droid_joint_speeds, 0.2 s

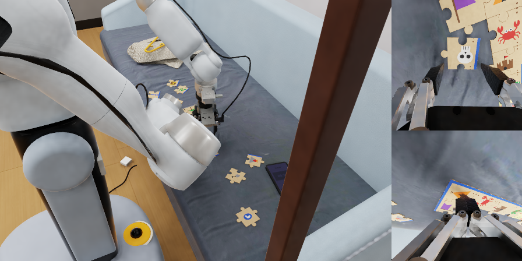R joints -21 75 -68 78 -91 17 -48, 397 84 11, 42 22 -88, -47 88 0, 0. L joints -7 -69 92 -59 -21 17 41, 478 163 14, 0 -1 -100, -95 30 0, 63. Camera 81 -682 823, 30 70 -64, 92 -40 -1

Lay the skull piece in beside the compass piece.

[0.00, 0.00, 0.00, 0.00, 0.00, 0.00, 0.00, 1.00, 0.01, -0.01, 0.00, 0.03, 0.00, -0.02, 0.00, 0.35]
